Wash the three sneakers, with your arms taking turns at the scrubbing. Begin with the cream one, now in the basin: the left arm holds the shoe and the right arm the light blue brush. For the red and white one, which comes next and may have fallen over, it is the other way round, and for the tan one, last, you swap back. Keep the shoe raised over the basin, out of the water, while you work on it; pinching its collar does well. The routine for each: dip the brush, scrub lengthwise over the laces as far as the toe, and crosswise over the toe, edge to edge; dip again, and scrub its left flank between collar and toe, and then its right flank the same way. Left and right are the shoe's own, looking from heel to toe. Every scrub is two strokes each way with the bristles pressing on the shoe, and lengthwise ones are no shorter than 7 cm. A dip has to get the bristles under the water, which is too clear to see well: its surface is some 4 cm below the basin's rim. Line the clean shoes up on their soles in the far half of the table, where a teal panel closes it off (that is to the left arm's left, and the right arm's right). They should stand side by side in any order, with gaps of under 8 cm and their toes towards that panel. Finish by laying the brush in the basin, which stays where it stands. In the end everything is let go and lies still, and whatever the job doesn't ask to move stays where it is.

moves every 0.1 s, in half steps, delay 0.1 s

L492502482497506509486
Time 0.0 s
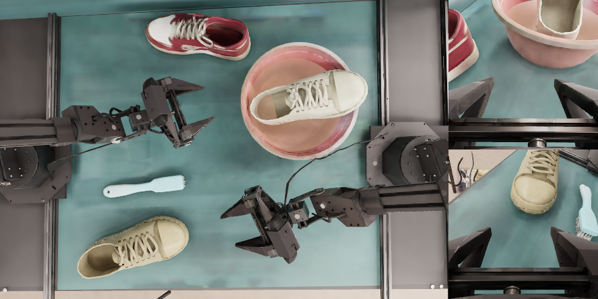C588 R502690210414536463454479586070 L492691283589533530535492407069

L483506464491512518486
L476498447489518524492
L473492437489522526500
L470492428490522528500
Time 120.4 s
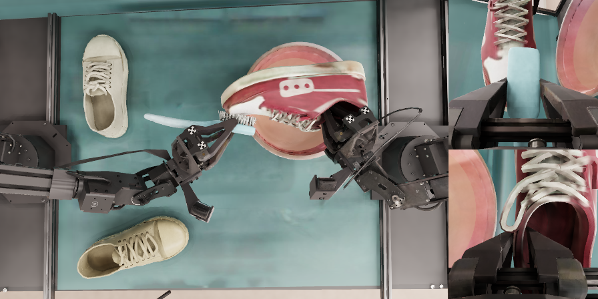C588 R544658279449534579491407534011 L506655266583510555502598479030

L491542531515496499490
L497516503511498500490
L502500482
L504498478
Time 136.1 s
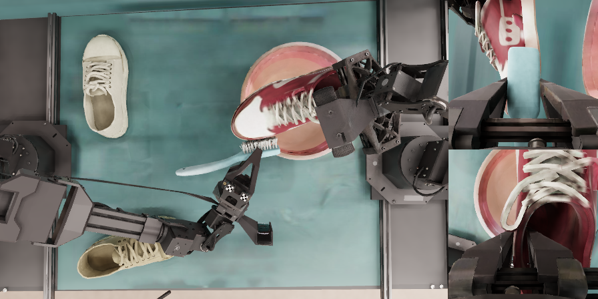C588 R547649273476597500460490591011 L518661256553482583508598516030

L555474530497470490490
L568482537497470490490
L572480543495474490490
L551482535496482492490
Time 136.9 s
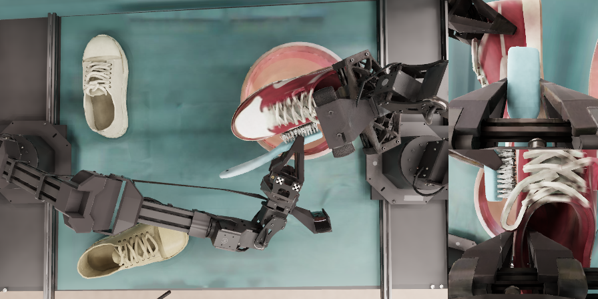C588 R547649273476597500460490591011 L536657262536480591510598517030

L508482518
L488486511
L464490500
L444480491498496493490
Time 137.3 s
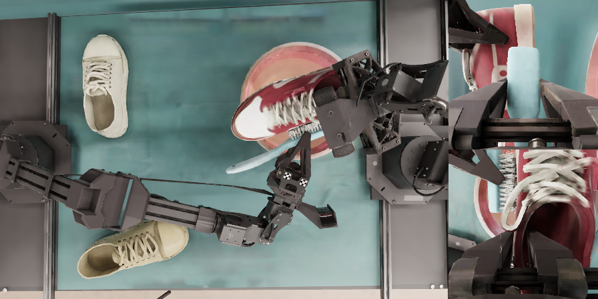C588 R547649273476597500460490591011 L540659264537481591509598517030

L428468481498504493490
L418472479499512497490
L438470489501510498490
L439472493501518503490
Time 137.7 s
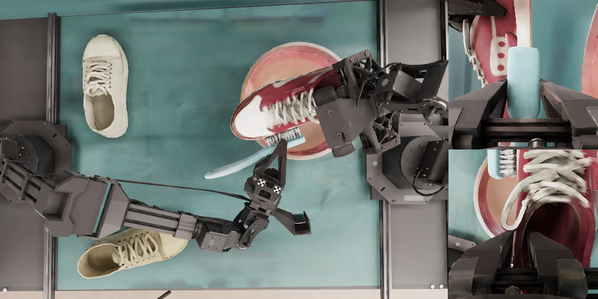C588 R547649273476597500460490591011 L528661260541481589509598516030

L437478499501524503490
L450476503499518502490
L462476506500512500490
L468482508500510500490
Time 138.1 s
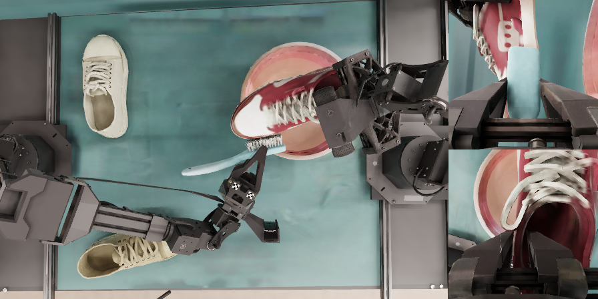C588 R547649273476597500460490591011 L520661257552482583508598516030

L480484497499500497490
L494486487497494497490
L502486484498490495490
L507492481499492496490
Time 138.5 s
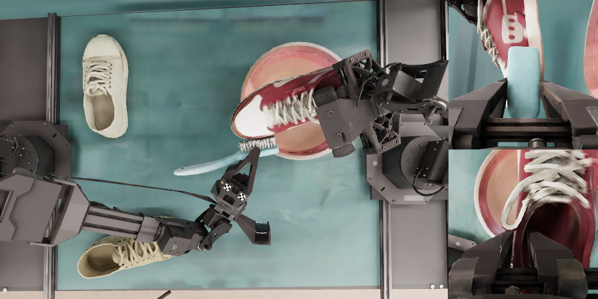C588 R547649273476597500460491591011 L517660256553482583509598516030

L507498481499494497490
L506500483
L505498485
L505498485
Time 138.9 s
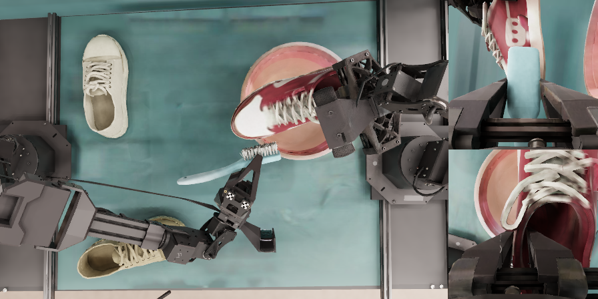C588 R547649273476597499460491591011 L518660253550481584510598516030

L505498485
L503498491
L502496494
L501496498
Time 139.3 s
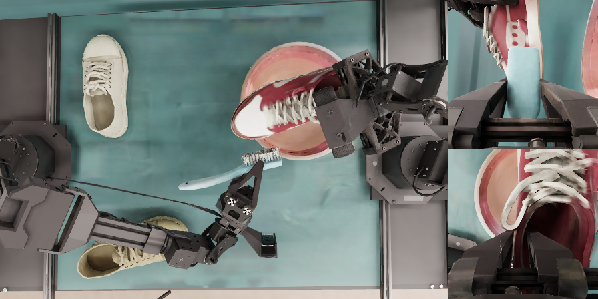C588 R547649273476597499460491591011 L519660250550481584510598516030

L502494501
L501496503
L502496501
hold
L501496503
hold
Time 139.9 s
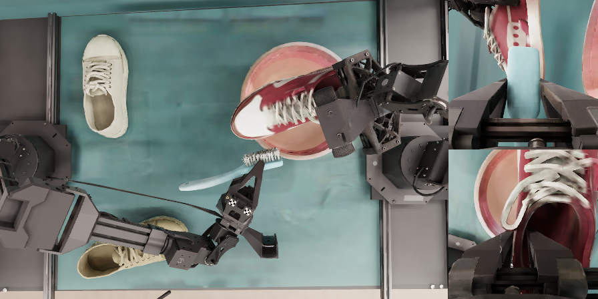C588 R547649273476597500460491591011 L519660250550481585510598516030

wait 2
R501504504499502497490 L499494504489502500490
R504506508501504498490 L498490506479502499490
R503508510 L495484507469504497490
R504512512501506498490 L492468510464504494490
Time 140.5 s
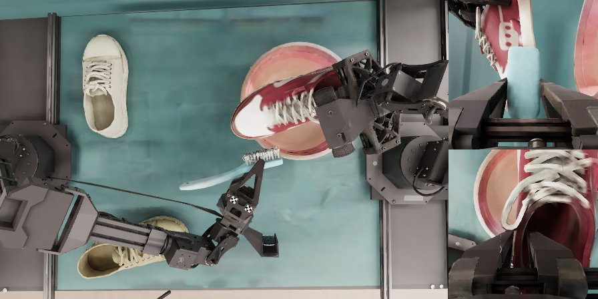C588 R547649274476597500460490591011 L519662251550488586508599509030

R504514512501508498490 L492464512460506492490
R506516513503508497490 L491466514458506493490
R507516511503508497490 L489468519457506495490
R508516507503508499490 L487472525456504497490
